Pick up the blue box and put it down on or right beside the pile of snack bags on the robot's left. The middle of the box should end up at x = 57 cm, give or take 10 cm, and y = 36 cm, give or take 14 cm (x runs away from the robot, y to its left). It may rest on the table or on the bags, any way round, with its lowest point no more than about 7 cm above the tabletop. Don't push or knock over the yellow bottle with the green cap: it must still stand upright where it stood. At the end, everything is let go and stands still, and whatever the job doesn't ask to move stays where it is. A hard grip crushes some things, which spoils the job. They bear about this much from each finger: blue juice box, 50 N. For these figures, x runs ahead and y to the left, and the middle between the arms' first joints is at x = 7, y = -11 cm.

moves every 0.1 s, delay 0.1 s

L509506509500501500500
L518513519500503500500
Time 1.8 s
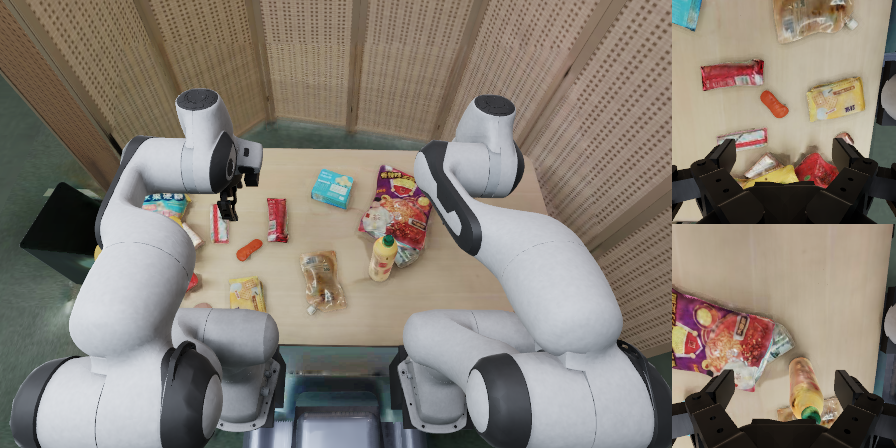C560 R567711382498600499497499400085e566626264 L441709383499600500500500400085e440626265

L528520528500504500500
L534526533499505499500
L536528535497504499500
L536528537497504499500
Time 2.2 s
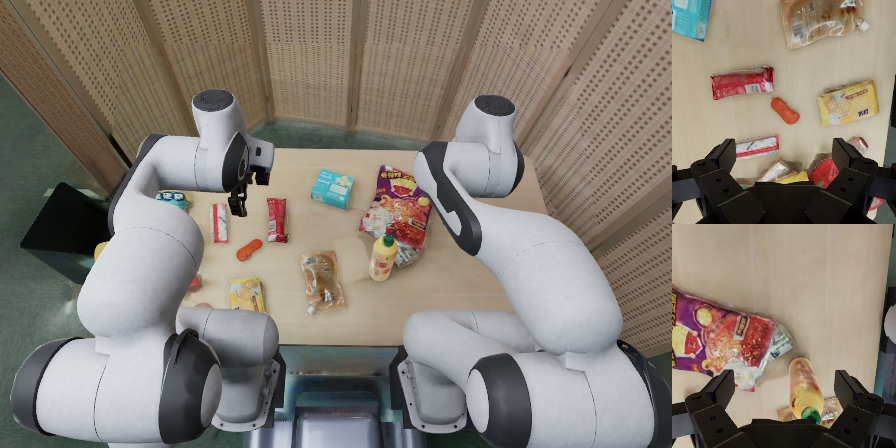C560 R567711382498600499497499400085e566626264 L447713389498600503495503400085e440624270

L536527538497504498500
L536526538497503498500
L536527538497503498500
L537527538498503498500
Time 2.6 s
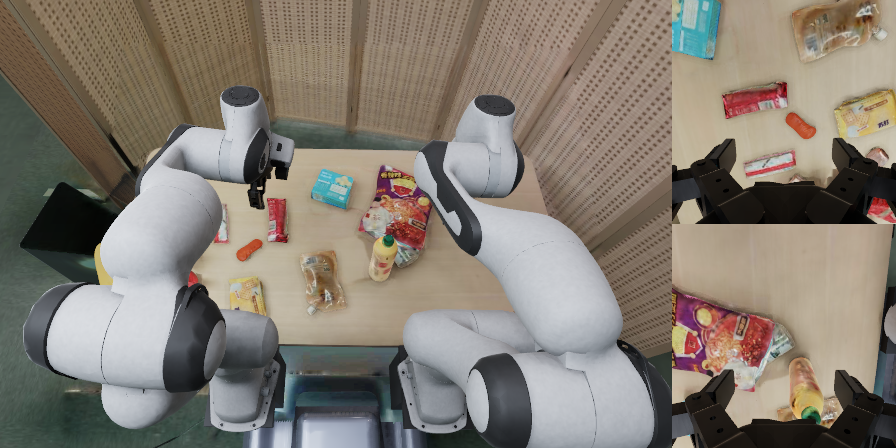C560 R567711382498600499497499400085e566626264 L456719398498600502489502401085e441619284

L537526537498503498500
L537527536498503498500
L537527536498503498500
L536527536498503498500
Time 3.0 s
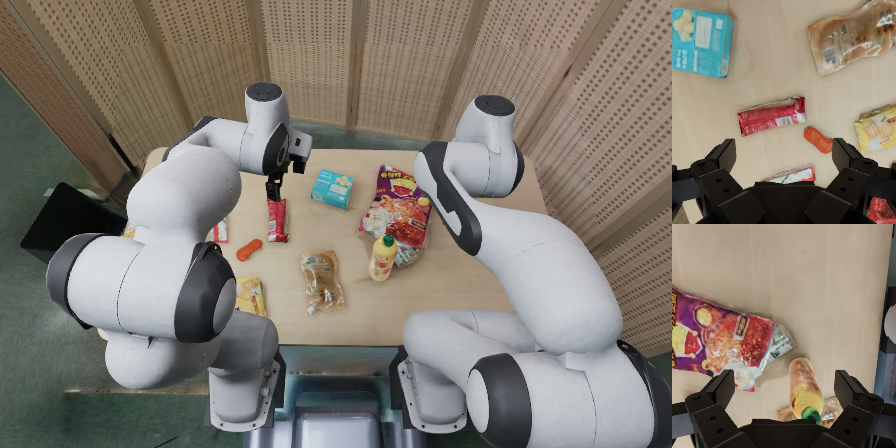C560 R567711382498600499497499400085e566626264 L465726408498600502484501401085e443618298

L536527537498503499500
L536528537498504499500
L535528537498504499500
L534530537498504500500
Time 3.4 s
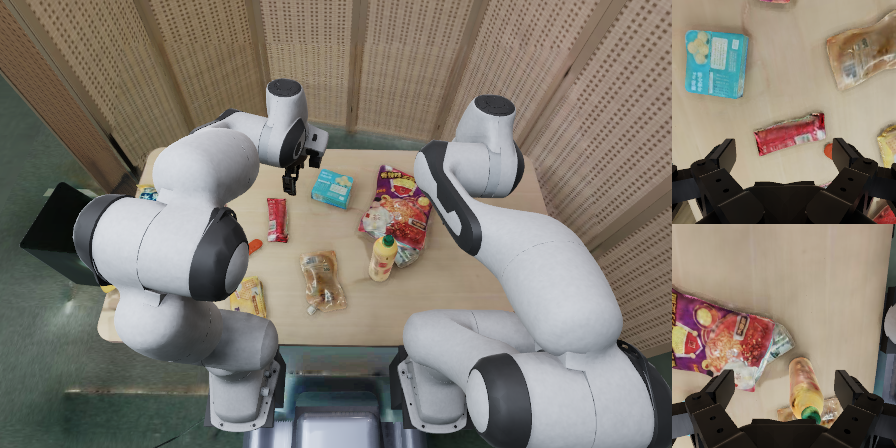C560 R567711382498600499497499400085e566626264 L475732417499600501480501402085e445619312

L532532537499504500500
L530533536499504501500
L528537535500504501500
L527539534500504501500
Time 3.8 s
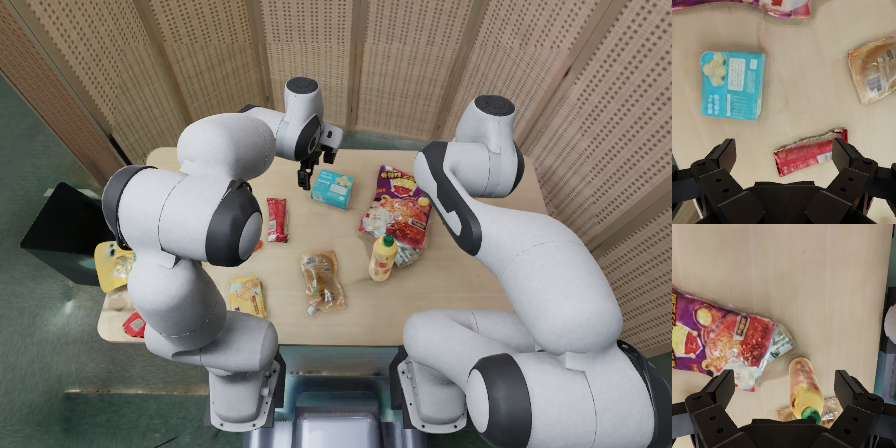C560 R567711382498600499497499400085e566626264 L484740425501600500475500403085e448622326

L526541532500504501500
L523541529500504501500
L520539525500504501500
L517534522500503501500
